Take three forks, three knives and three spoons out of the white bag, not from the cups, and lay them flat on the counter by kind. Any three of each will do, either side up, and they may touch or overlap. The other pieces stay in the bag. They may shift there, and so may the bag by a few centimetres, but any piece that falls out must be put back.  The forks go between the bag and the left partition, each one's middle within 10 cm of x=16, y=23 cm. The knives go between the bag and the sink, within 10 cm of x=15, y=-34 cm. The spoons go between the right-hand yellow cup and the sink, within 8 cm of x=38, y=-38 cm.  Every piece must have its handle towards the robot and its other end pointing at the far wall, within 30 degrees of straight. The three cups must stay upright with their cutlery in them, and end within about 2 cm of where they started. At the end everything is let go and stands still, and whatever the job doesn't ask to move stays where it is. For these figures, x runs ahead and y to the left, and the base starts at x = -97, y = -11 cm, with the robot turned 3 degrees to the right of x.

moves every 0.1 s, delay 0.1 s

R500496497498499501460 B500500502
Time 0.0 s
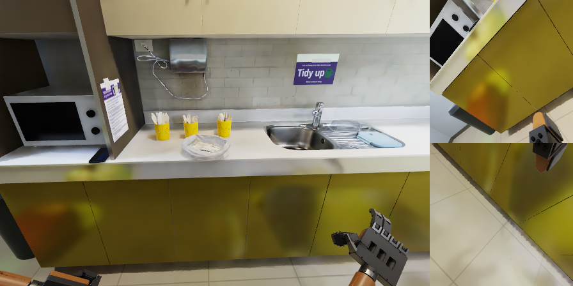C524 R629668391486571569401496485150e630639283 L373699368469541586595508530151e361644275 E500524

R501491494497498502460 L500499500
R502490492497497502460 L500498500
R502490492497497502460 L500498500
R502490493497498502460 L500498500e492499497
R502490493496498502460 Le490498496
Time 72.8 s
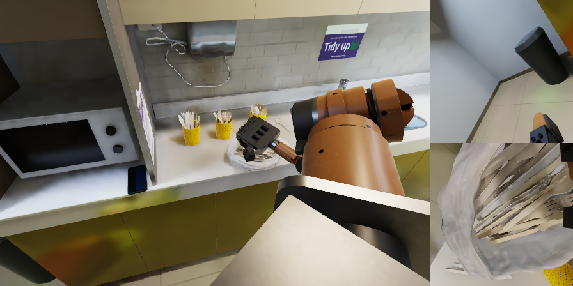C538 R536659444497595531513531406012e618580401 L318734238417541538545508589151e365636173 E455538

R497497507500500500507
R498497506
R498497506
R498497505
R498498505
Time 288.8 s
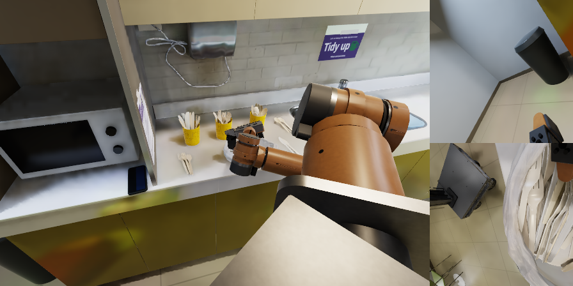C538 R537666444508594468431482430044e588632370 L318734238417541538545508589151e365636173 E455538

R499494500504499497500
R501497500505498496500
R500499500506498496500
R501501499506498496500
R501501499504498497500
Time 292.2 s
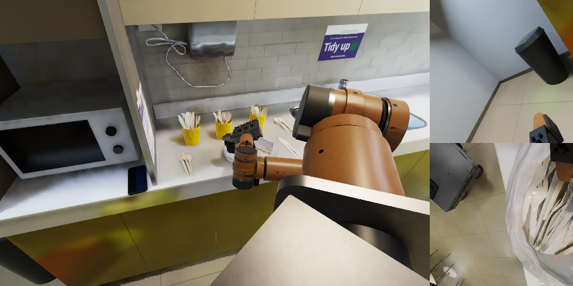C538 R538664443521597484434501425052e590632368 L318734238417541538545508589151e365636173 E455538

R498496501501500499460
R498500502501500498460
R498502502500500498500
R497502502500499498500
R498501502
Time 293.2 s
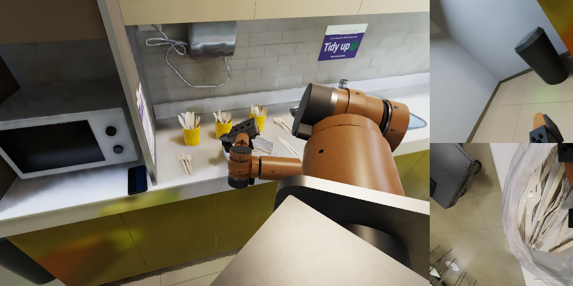C538 R536664445526595485435506424013e586632370 L318734238417541538545508589151e365636173 E455538

hold
hold
R500501501
R500501502
R500501502
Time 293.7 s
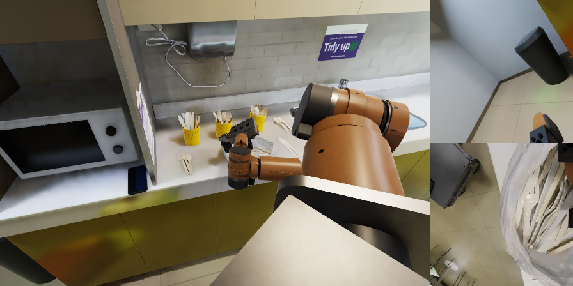C538 R535665445527595485435507424013e586632370 L318734238417541538545508589151e365636173 E455538

R499501502
R499501502
R500501502
hold
hold
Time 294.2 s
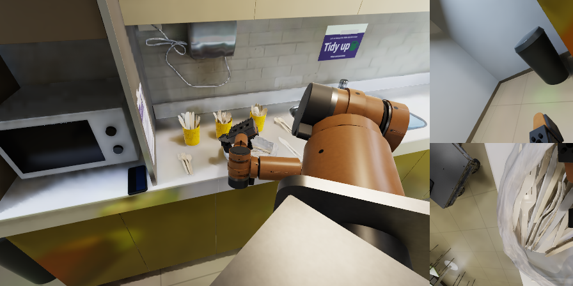C538 R535666446527595485435507424013e586632371 L318734238417541538545508589151e365636173 E455538

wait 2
R500502500499500500495
R500504499499501500495
R500503499
R499503500
R500503501
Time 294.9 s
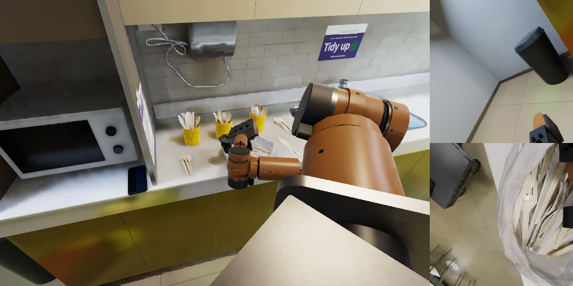C538 R535667446527595484435506424004e586632371 L318734238417541538545508589151e365636173 E455538

R500502500
R500502500
R501502501
R501501502
R501500502
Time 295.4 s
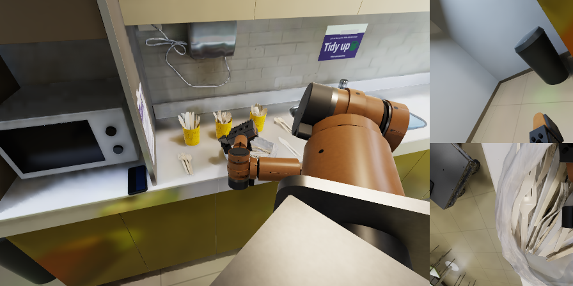C538 R535668447527595485435506424004e586632371 L318734238417541538545508589151e365636173 E455538

R501500502
R501500502
R501500502
R501500502
R501499502
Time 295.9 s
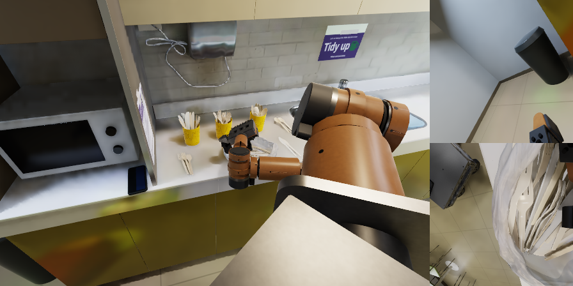C538 R536668448527595484435506424004e586632371 L318734238417541538545508589151e365636173 E455538

R501499502
R501500502
R501500502
hold
hold
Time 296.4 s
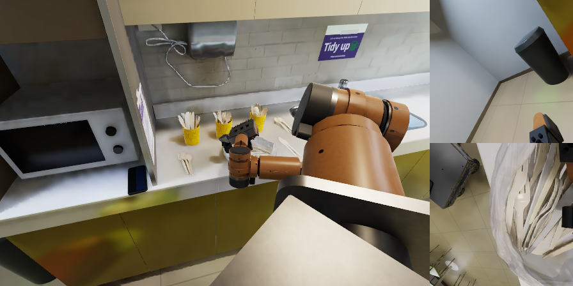C538 R536668449527595484435506424004e586632371 L318734238417541538545508589151e365636173 E455538

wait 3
R501499501
R501499502
R501499502500499499500
R501499502
R501499502
R501499503
R501499503
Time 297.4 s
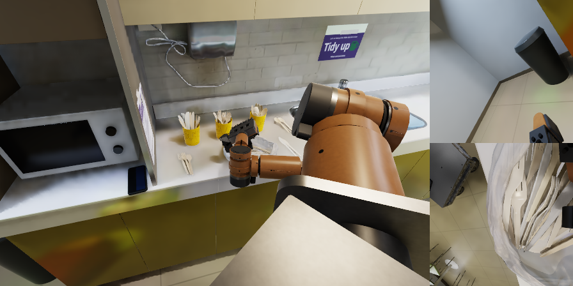C538 R537668450528595485436507424004e587631372 L318734238417541538545508589151e365636173 E455538

R501499502
R501500502
R501500502
R501499502
hold
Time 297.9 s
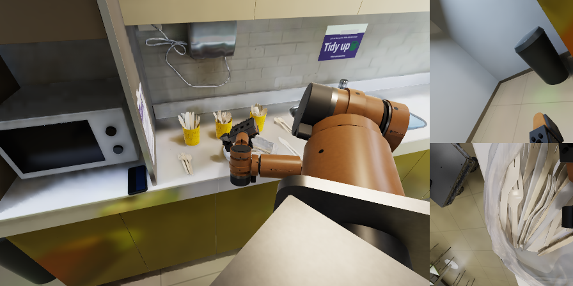C538 R537668451528595485436507424004e587631373 L318734238417541538545508589151e365636173 E455538

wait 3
R501500502
R501500503
R501500503
R501499503
R501499503
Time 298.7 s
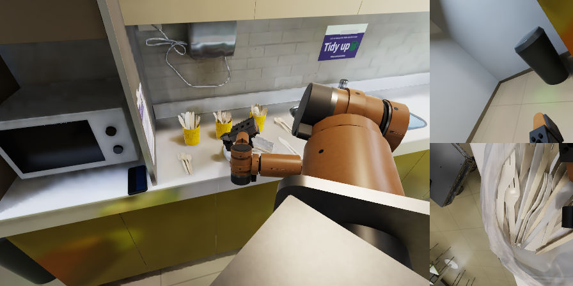C538 R538668452528595485436507424004e588631373 L318734238417541538545508589151e365636173 E455538

R501500502
R501500502
R501500502
R502500502
R502500502
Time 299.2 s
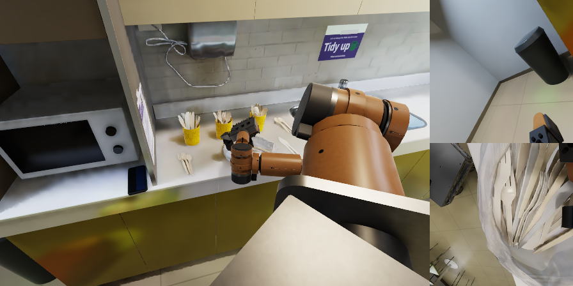C538 R538668453528595485436507424004e588630374 L318734238417541538545508589151e365636173 E455538

R501499502
R501499503
R501500503
R501500502
R501500502
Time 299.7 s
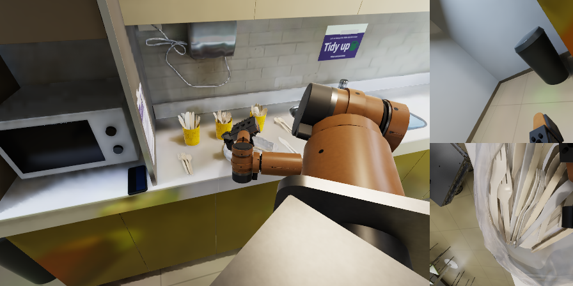C538 R539668455528595485436507424004e589630374 L318734238417541538545508589151e365636173 E455538

R501500502
hold
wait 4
R500497499
R499495497
R499493498
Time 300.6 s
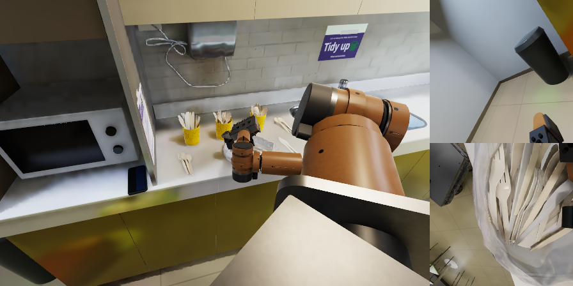C538 R539667455528595485436507424004e589630374 L318734238417541538545508589151e365636173 E455538

R499492499
R499491499
R499491499
R499490500503498503528
R499489501506496505528
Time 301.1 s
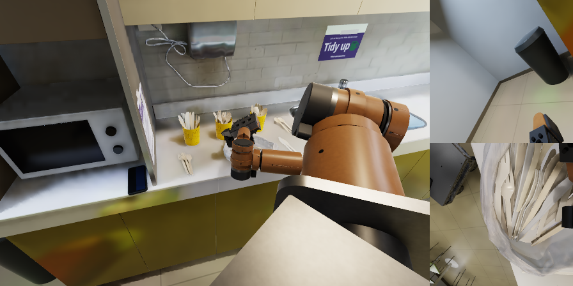C538 R539663454527595486436507424013e589630375 L318734238417541538545508589151e365636173 E455538

R501494501503497502510
hold
hold
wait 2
R499501499502500501500
R499502499503499502500
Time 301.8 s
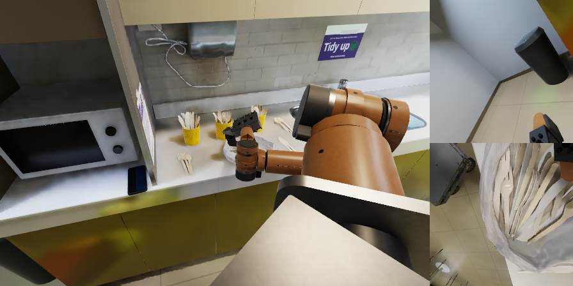C538 R539661455524597491438508422033e593629374 L318734238417541538545508589151e365636173 E455538

R499503499503498501500
R500502499503499501500
R500502499503499501500
R499502499503498501500
R499502498502498502500
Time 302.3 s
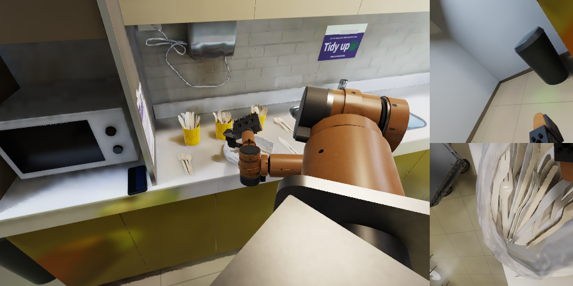C538 R538662454521598497440511421033e596628372 L318734238417541538545508589151e365636173 E455538

R500502498502499502500
R500502499503499501500
R499503499503499501500
R500503499503499502500
R500502499503499502500
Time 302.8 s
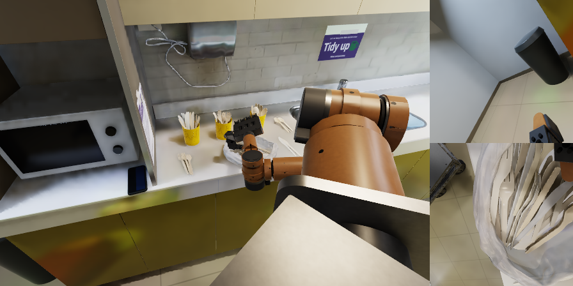C538 R537663454518598503441513420033e599628370 L318734238417541538545508589151e365636173 E455538

hold
hold
hold
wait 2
R500501499498502501500
R501502499496504502500
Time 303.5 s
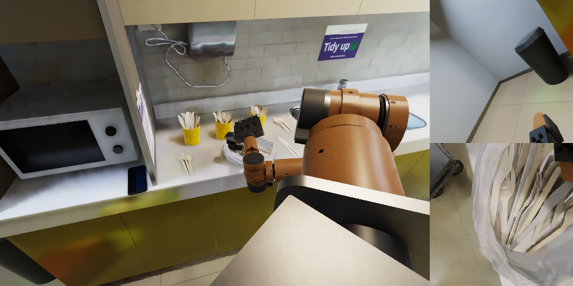C538 R538663453517599504441513420033e600628369 L318734238417541538545508589151e365636173 E455538

R501502499496505502500
R501501499496504502500
R500501499497503502500
R500502500498503502500
R500502500498504502500
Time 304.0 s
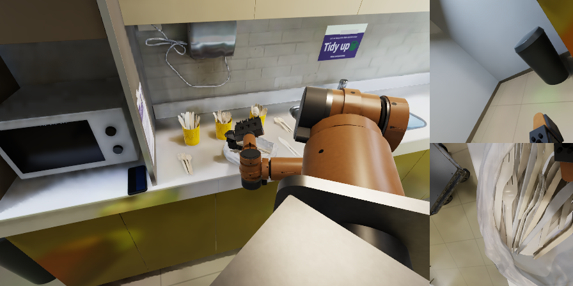C538 R538665453513599497435506424033e596630369 L318734238417541538545508589151e365636173 E455538

R500502500498504502500
R499501500498503502500
R500501500
R500502500
R500502500
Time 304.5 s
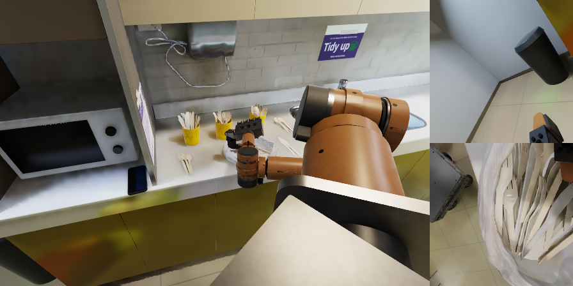C538 R538666453510599493431502427033e593631369 L318734238417541538545508589151e365636173 E455538

R500502500
R500502500
R500502500
hold
hold
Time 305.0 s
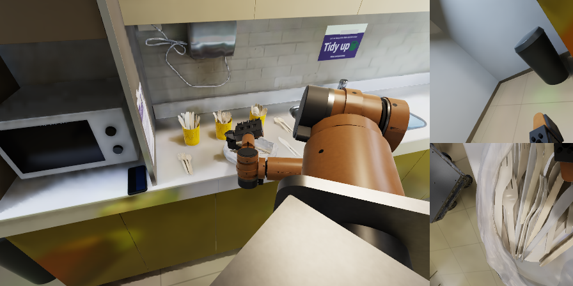C538 R538667453510599493431502427033e593631369 L318734238417541538545508589151e365636173 E455538

hold
hold
R500501500
R500502500
R500502500
hold
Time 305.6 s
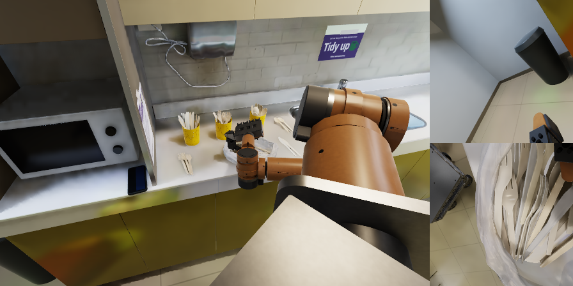C538 R538667453510599493431502428033e593631369 L318734238417541538545508589151e365636173 E455538

R500501499
R500500498501499500500
R500499498502498500500
R500500499502498499500
hold
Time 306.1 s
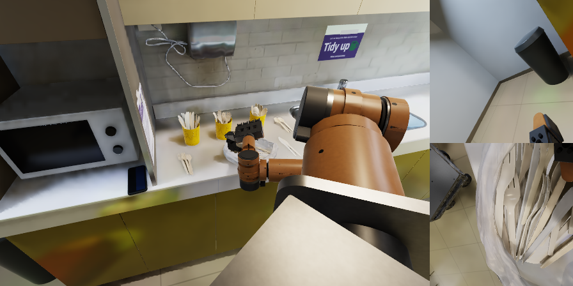C538 R538668452510599495432503426033e594631368 L318734238417541538545508589151e365636173 E455538

hold
hold
hold
R500499500502498499500
R500498500504497498500
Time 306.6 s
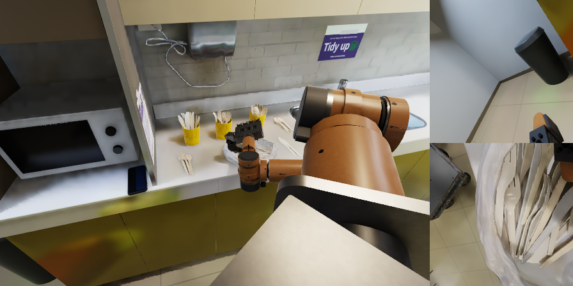C538 R538668452511599496433505426033e595630368 L318734238417541538545508589151e365636173 E455538

R501499499504497498500
R501499499504496498500
R501499499503496498500
R501499498502496499500
hold
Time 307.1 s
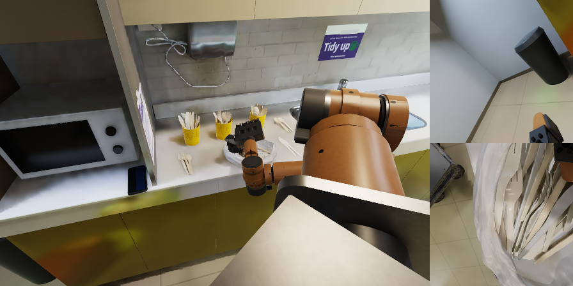C538 R538667452514599504439512422033e599629367 L318734238417541538545508589151e365636173 E455538

hold
hold
hold
R499500502499500501500
R498499503498500503500
R498498503498500503500
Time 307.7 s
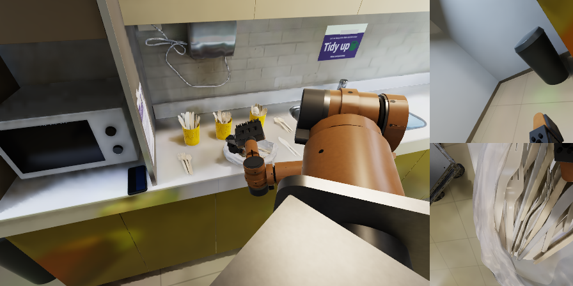C538 R538667452513599503440511421033e600628368 L318734238417541538545508589151e365636173 E455538

R498500503497500503500
R498500502497500503500
R498499502497500503500
R498500501
R499501501498500502500
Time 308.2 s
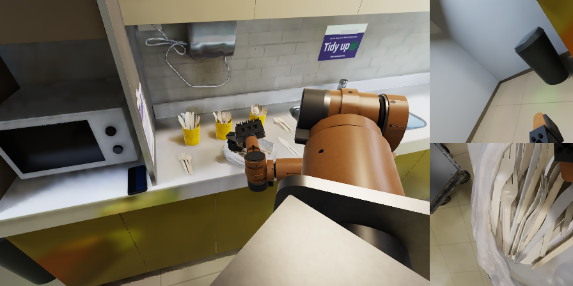C538 R537667453508600498439503421033e601628368 L318734238417541538545508589151e365636173 E455538

R500502500497500503500
R500501500498501502500
R500501500
R500501500
R500501500
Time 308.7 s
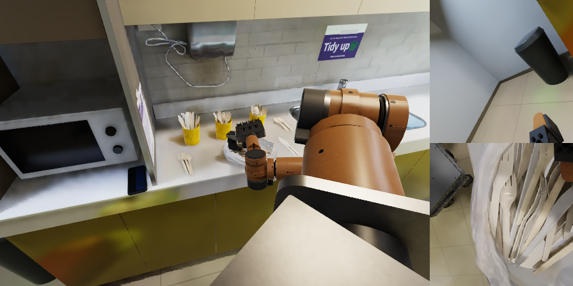C538 R536668453505600495439499421033e601628368 L318734238417541538545508589151e365636173 E455538

R500501499
R500500498
R500500497
R500500498
R500500498
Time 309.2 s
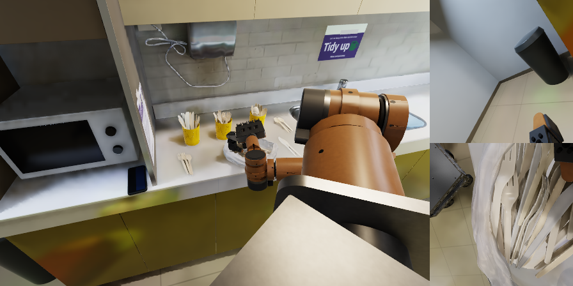C538 R536668453505600495438499421033e601628368 L318734238417541538545508589151e365636173 E455538

R500499498
R499499498
hold
hold
hold
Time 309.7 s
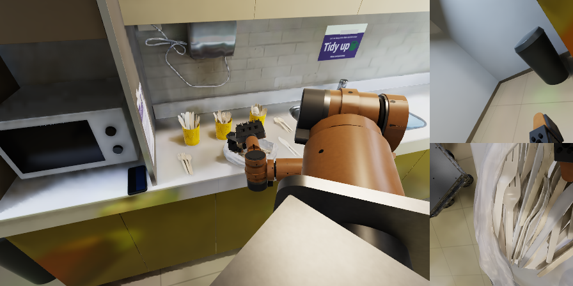C538 R536668452505600495438499421033e601628368 L318734238417541538545508589151e365636173 E455538

hold
R501500500500497501500
R502500500500495501500
R505500500501495500500
R504500500501495501500
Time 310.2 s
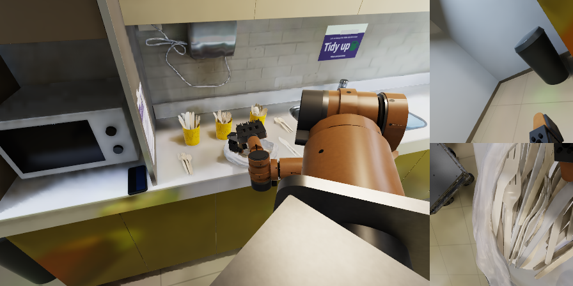C538 R536668452504600495443498418033e604626368 L318734238417541538545508589151e365636173 E455538

R503501500
hold
hold
hold
R500500500503500497500
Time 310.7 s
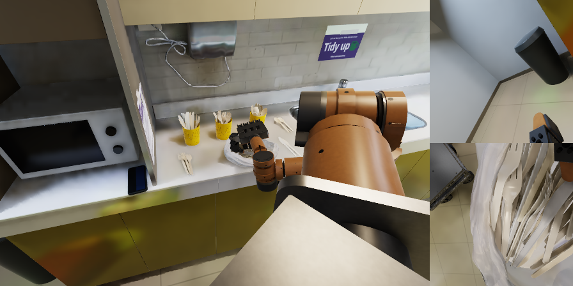C538 R537668452503600496445498416033e608624367 L318734238417541538545508589151e365636173 E455538

R500500500506501495500
R499500499506500495500
R499500499506500496500
R499500499505500497500
R499500499504499497500
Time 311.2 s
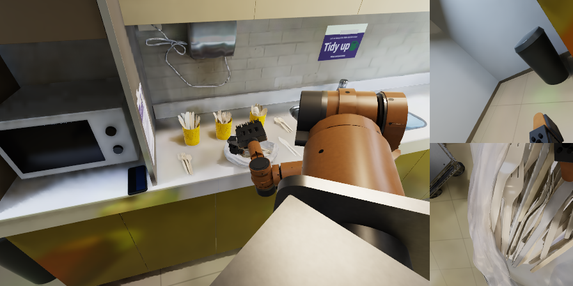C538 R537668452511599506445511417033e605626367 L318734238417541538545508589151e365636173 E455538

R500500500503500498500
hold
hold
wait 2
R500500500498500502500
R500499500495500504500
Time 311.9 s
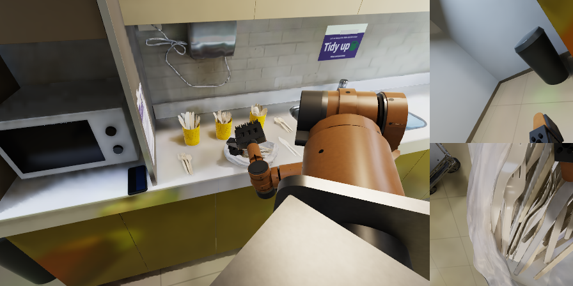C538 R537668451512599509446514417033e604626367 L318734238417541538545508589151e365636173 E455538

R500499500495501504500
R500499501496502503500
R500499501495502503500
R500498500495501503500
R500497500496501503500
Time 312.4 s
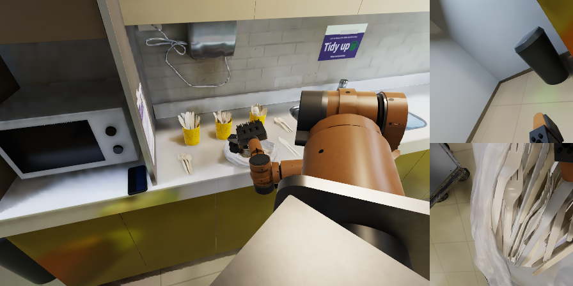C538 R537668451506600499443503418033e605626367 L318734238417541538545508589151e365636173 E455538

R500497501496502503500
R500498501
hold
hold
hold
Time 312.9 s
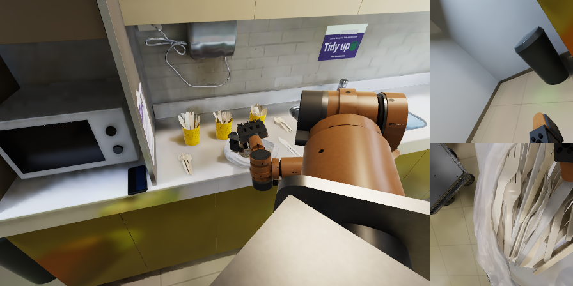C538 R537667452503600495442498419033e605626367 L318734238417541538545508589151e365636173 E455538

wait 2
R500499500498501500500
R500498500496501499500
R499498500496501500508
R499498499497501500508
R500498498
R500499497498501500500
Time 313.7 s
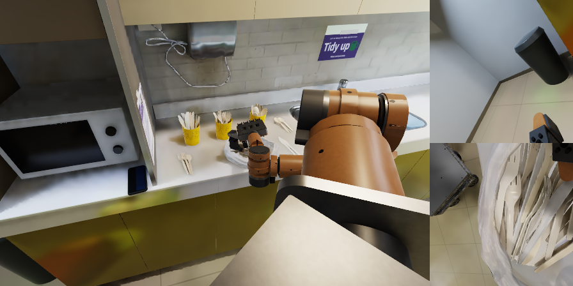C538 R537667451504599490440494420041e603627368 L318734238417541538545508589151e365636173 E455538

R500499497
R499499498498500500500
R500499498497500499500
R500499498
R499499498498501500500
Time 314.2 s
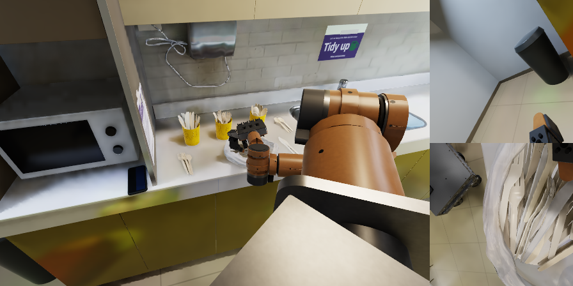C538 R537666450505599487440492420041e602627369 L318734238417541538545508589151e365636173 E455538

R500499499495502499500
R499499501492502499500
R498498501495501500500
R499498500
hold
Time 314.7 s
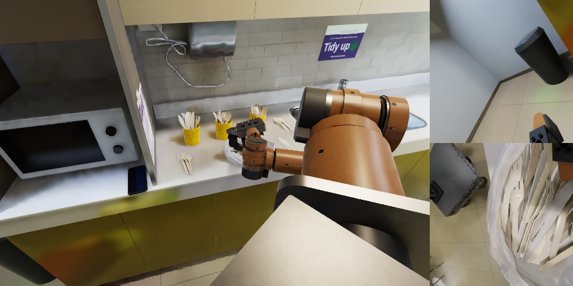C538 R537666450505598479438487423041e598628371 L318734238417541538545508589151e365636173 E455538

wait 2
R500500500501500499500
R500501500502499497500
R500501499501499496500
R500501500502499496500
R500501500503499496500
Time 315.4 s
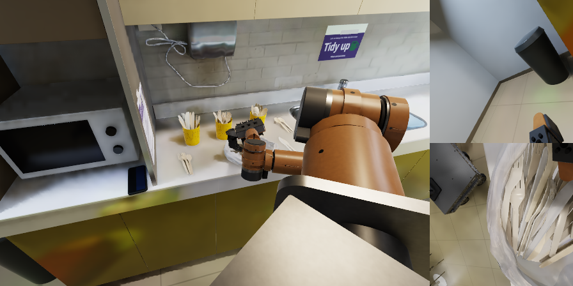C538 R537666450509598481438491422041e598628371 L318734238417541538545508589151e365636173 E455538

R501501500502499496500
R501501500502499496500
R500501500503499497500
R500501500503500497500
R501502500503500496500
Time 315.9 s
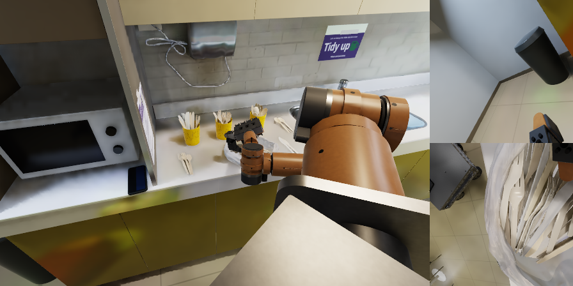C538 R538667450516598486439498421041e597628371 L318734238417541538545508589151e365636173 E455538

R500501501501499498492
R500501501500498500492
R501500502500498501500
R501500502
R501500503499499501500
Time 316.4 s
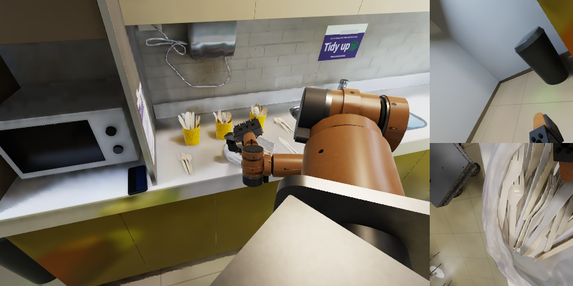C538 R538667451518598487441500419033e598628371 L318734238417541538545508589151e365636173 E455538

R501500503
R501500502500499501500
R500501502500498501500
R501500502
hold
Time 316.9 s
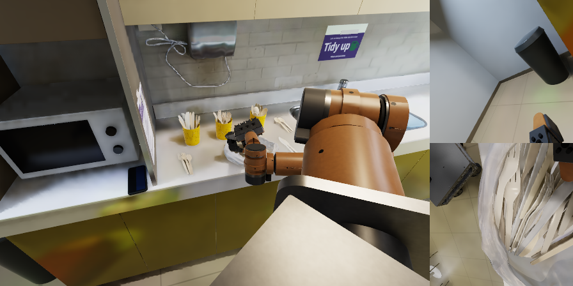C538 R538668452516598486443498418033e601626372 L318734238417541538545508589151e365636173 E455538

hold
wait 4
R501501501499499502500
R501501502498499503500
R502500502498499502500
hold
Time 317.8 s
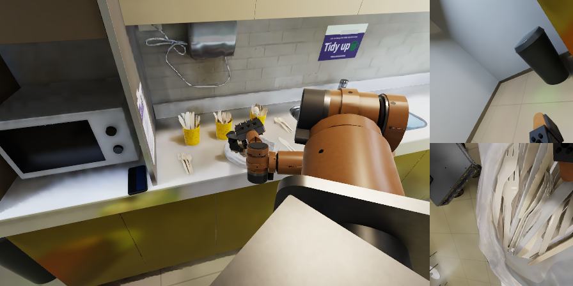C538 R538668452514598485444495417033e602626372 L318734238417541538545508589151e365636173 E455538

R501500501499499501500
R501501502499499502500
R501501502499499503500
hold
R501500502498499501492
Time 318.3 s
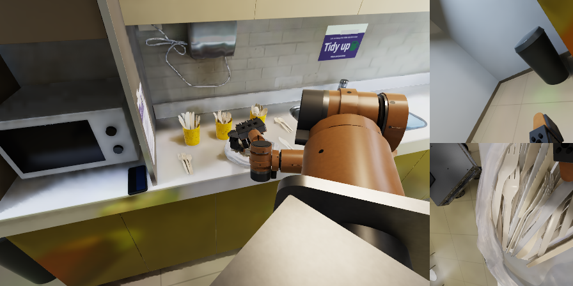C538 R538668453511598484446492416033e605624372 L318734238417541538545508589151e365636173 E455538

R501501502498499502492
R501500502499499503500
hold
hold
hold
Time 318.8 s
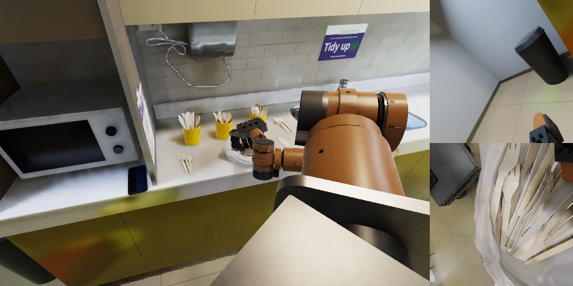C538 R539669454508598482447489416025e607623372 L318734238417541538545508589151e365636173 E455538

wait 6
R500500500501501501500
R500500501502501502500
R501501500503501503500
R501500500504501503500
R501501500504501502500
